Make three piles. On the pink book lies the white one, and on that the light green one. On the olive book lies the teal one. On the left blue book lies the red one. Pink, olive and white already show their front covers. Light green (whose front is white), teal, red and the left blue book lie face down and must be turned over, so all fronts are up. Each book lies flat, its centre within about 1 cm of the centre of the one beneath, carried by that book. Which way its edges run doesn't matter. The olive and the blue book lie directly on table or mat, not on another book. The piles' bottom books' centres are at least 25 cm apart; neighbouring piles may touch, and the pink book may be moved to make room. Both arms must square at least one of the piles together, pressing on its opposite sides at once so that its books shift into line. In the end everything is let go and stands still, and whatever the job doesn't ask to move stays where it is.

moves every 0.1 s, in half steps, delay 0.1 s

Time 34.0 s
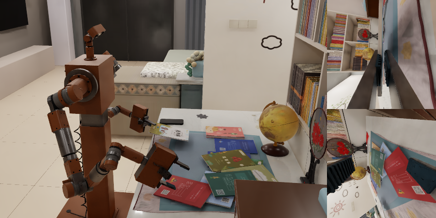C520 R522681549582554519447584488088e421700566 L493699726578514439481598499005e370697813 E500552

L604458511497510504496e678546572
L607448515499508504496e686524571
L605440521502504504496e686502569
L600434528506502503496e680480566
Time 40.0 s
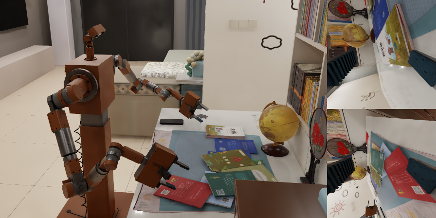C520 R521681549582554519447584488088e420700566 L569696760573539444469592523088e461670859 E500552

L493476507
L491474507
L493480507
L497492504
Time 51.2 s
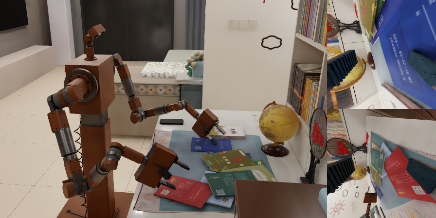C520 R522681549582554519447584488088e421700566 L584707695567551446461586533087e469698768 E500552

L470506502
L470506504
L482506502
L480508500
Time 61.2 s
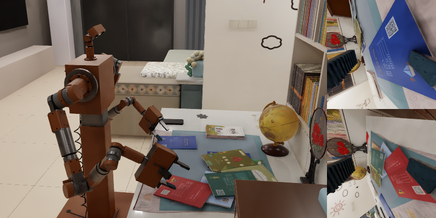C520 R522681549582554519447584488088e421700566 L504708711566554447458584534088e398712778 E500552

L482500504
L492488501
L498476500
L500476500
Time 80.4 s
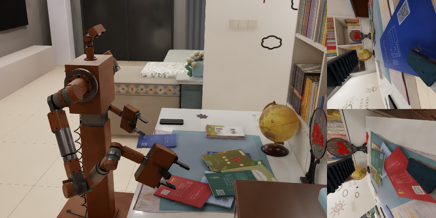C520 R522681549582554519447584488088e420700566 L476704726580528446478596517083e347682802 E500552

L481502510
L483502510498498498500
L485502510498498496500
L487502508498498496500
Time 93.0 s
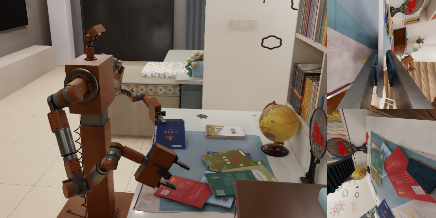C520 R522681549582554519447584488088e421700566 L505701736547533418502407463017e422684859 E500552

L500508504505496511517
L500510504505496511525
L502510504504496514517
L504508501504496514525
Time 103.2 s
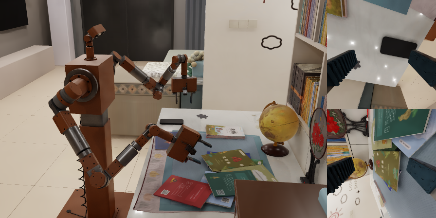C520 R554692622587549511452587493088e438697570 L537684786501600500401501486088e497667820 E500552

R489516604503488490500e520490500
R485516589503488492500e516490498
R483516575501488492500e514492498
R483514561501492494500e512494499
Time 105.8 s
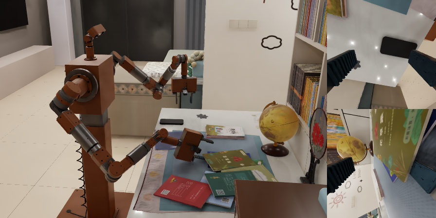C520 R563704656591535524466594491088e449694577 L537684786501600500401501486088e497667820 E500552

R496478499504500487500
R494476499504500485500
R494482499503500490500
R498482498
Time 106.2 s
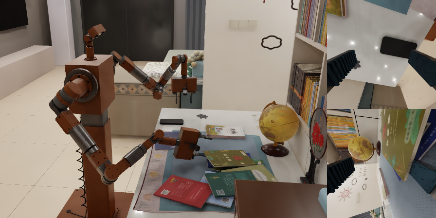C520 R562699655594525525476597494088e445696576 L537684786501600500401501486088e497667820 E500552

R502476500
R502480502
R502486500500500500484
R502488500500500500484
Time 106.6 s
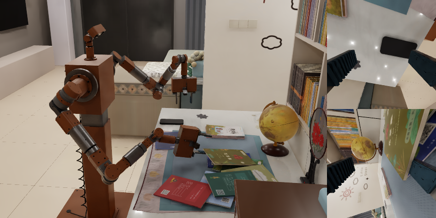C520 R562695655594524525476597494085e446695576 L537684786501600500401501486088e497667820 E500552

R502488502499500504476
R502490502497500506481
R506484501497500506474
R506486499499500506480
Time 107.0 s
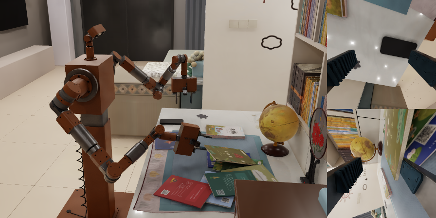C520 R562693655593528524473596493056e448694576 L537684786501600500401501486088e497667820 E500552

R500500500500500502472
R496514499498500500478
R494520499498500500474
R496518499500500500482
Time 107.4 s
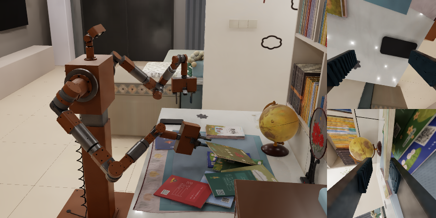C520 R563693655592530524471595493022e450693575 L537684786501600500401501486088e497667820 E500552

R496512499500500502491
R498502500500500500490
R500498500500500500492
R500500500500500500495
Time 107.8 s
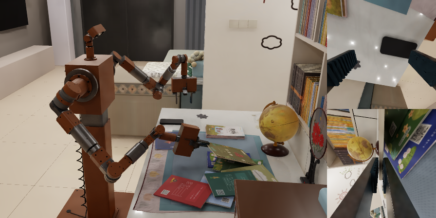C520 R562696655592530524471595493006e449693576 L537684786501600500401501486088e497667820 E500552

R500500500500500500495
R500500500500500500495
R500488500
R500476500
R502472500
R502472500
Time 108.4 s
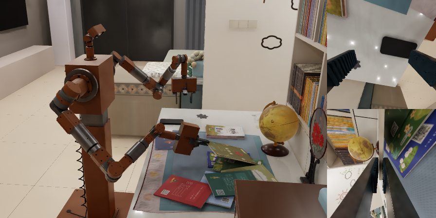C520 R561693655592531524470595493006e450693575 L537684786501600500401501486088e497667820 E500552

R500472500
R500472500
R500484500
R500496500
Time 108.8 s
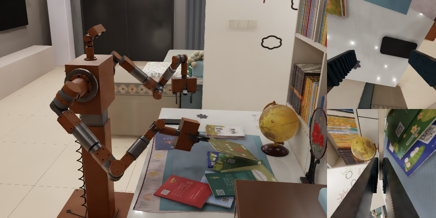C520 R561688655592531524470595493006e452691575 L537684786501600500401501486088e497667820 E500552

R500500500
R500498500
R493494505e495508507
R469484514500498500495e475528525
R445476515500496502495e453548542
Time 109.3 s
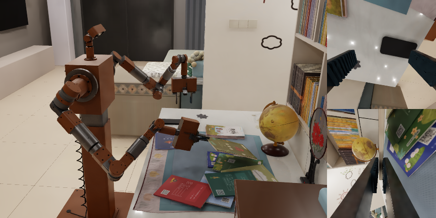C520 R560687655592530524470595493006e450692577 L537684786501600500401501486088e497667820 E500552

R435474508e442554552
R443478495e441546548
R463488495e460530533
R486498498e484512514
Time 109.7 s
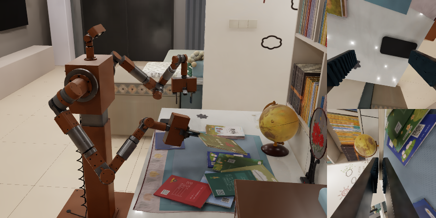C520 R548682656591531526470595492006e440702585 L537684786501600500401501486088e497667820 E500552

hold
hold
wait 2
R493502505500498502495e497504506
R474506517500494502495e477516523
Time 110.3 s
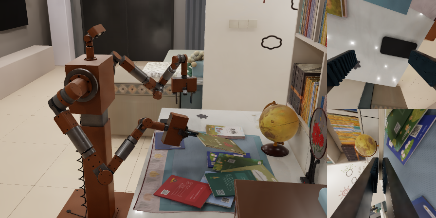C520 R547682656591532526469595492006e437704588 L537684786501600500401501486088e497667820 E500552

R454512532502490502495e447532543
R434518538502490502495e419540562
R422518534504490501495e397542577
R416518525504490503495e376538588
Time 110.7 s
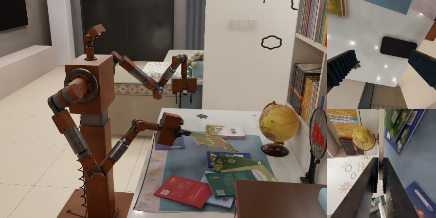C520 R536684663589532533470595490006e425709597 L537684786501600500401501486088e497667820 E500552

R418520506504496503495e367526595
R420522492e361512594
R425522477500504504495e366496589
R433524466497508504495e379484582
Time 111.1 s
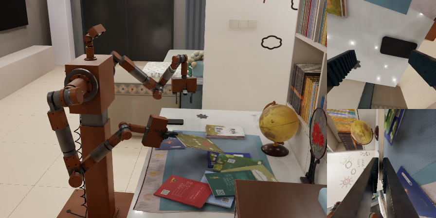C520 R519687663588532536469595490006e398714616 L537684786501600500401501486088e497667820 E500552

R443524465497508504495e398478569
R456522469497506504495e424478550
R473514481496504502495e455486530
R491506493e483494512
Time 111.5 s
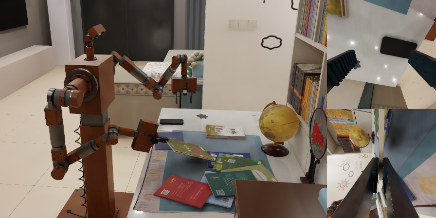C520 R508691656588535531467594489006e378711629 L537684786501600500401501486088e497667820 E500552

hold
hold
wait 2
R488500500
R476502501
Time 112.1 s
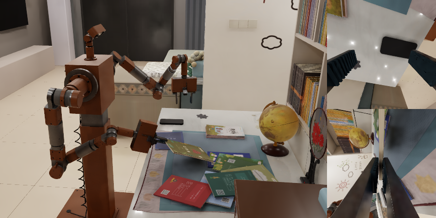C520 R507691656589535530467594489006e376710630 L537684786501600500401501486088e497667820 E500552

R472504501500500502495
R472504500
R474502499
R478502501500498502495
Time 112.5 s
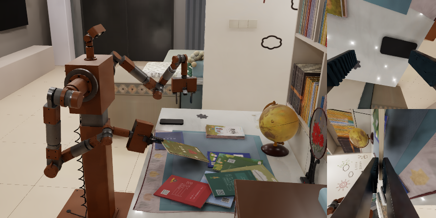C520 R501692656589536530466593489006e370708630 L537684786501600500401501486088e497667820 E500552

R480502500
R484502498
R484502500
R484502500
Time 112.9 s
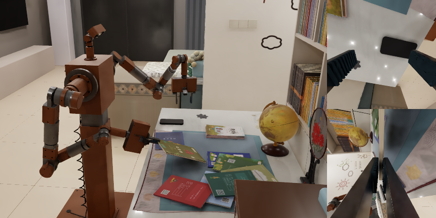C520 R497692656588536531466593489006e366707628 L537684786501600500401501486088e497667820 E500552

R486502500
R488502501
R490500501
R490500499500498502495
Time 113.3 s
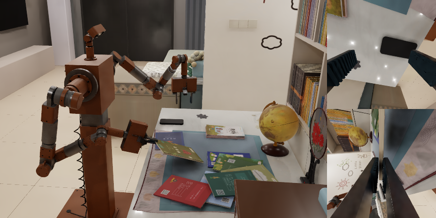C520 R494692656588536531466593489006e362706628 L537684786501600500401501486088e497667820 E500552

R490502499
R492500499e487492510
R492500501e487492512
R494500499
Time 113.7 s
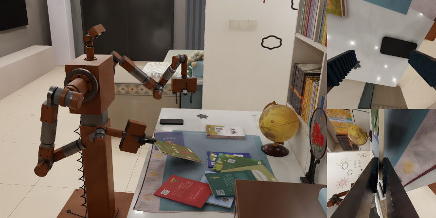C520 R492692656587537532465593488006e360705627 L537684786501600500401501486088e497667820 E500552

R494500499
R492502499
R492502501
R494500501
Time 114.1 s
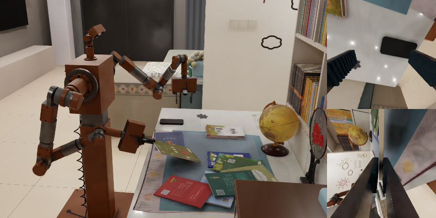C520 R491692656588537531465593488006e358705628 L537684786501600500401501486088e497667820 E500552

R494500501
R492500499
R492500499
R494500501
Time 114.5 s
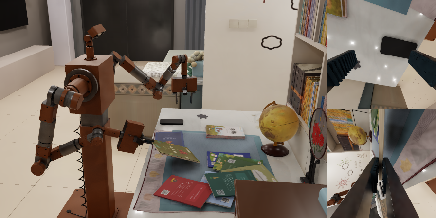C520 R490692656588537531465593488006e356704627 L537684786501600500401501486088e497667820 E500552

Re497496510
Re499498510
hold
hold
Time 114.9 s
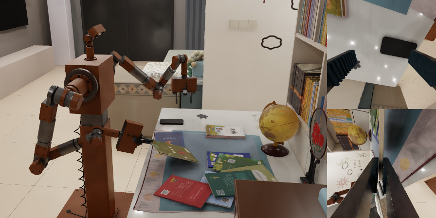C520 R489693656587537532465593488006e355703628 L537684786501600500401501486088e497667820 E500552

hold
R500512498
R498524498
R498522498
R498522498
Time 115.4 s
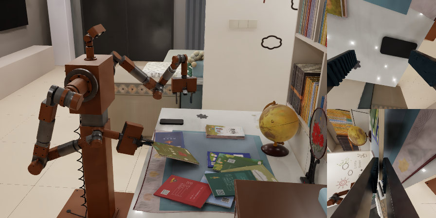C520 R489695656588537531465593489006e353703626 L537684786501600500401501486088e497667820 E500552

R496526499
R496522500
R496516500499498506517
R494514499497500508517
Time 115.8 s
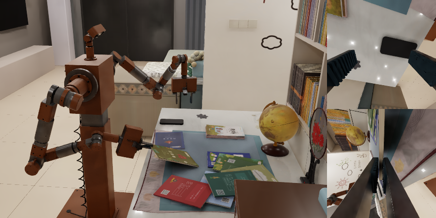C520 R488700656587537532464593488009e351702624 L537684786501600500401501486088e497667820 E500552

R496512497497500506527
R496512499497500508517
R498514500497500508525e507498525
R500510500499500506517
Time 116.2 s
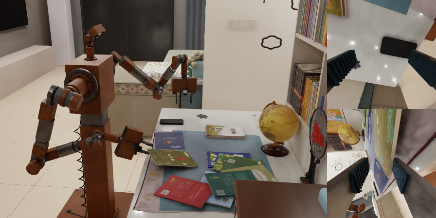C520 R487703655584544531459590485043e353702626 L537684786501600500401501486088e497667820 E500552

R502512500499500508525
R504514501499500508517
R506512501497502506525
R504514501497502506517
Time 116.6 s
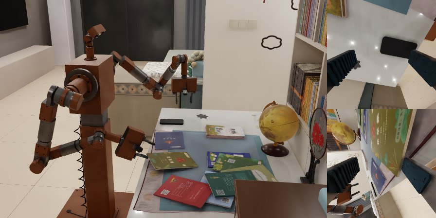C520 R487706656582549531454587484076e355703630 L537684786501600500401501486088e497667820 E500552

R496506500500500504508
R487502496
R485502494
R485502494
